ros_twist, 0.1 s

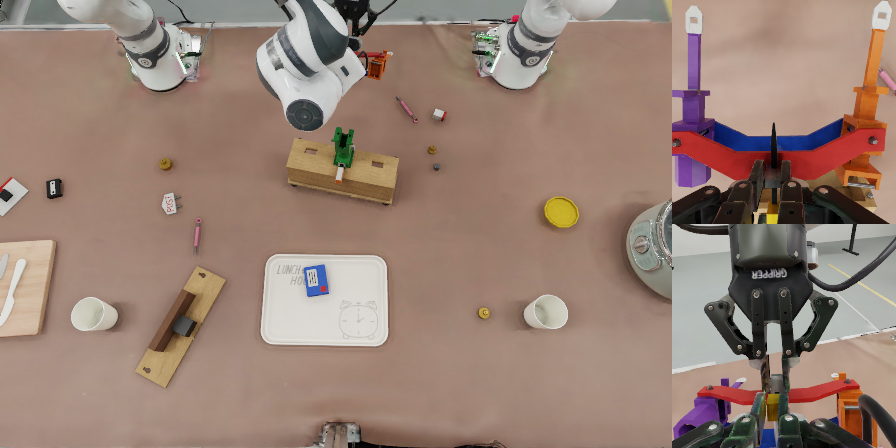R 121 14 216, -84 19 -51, 23 97 0, 11. L 72 27 196, 49 -11 -86, 22 98 0, 14. Camera 852 20 1050, -33 -2 -94, -1 100 -2

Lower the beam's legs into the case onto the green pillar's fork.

right_twist: {linear: {x: -0.018, y: 0.005, z: -0.014}, angular: {x: 0.00, y: 0.00, z: 0.00}}
right_gripper: {position: 0.000}
left_twist: {linear: {x: 0.000, y: 0.000, z: 0.000}, angular: {x: 0.00, y: 0.00, z: 0.00}}
left_gripper: {position: 0.000}
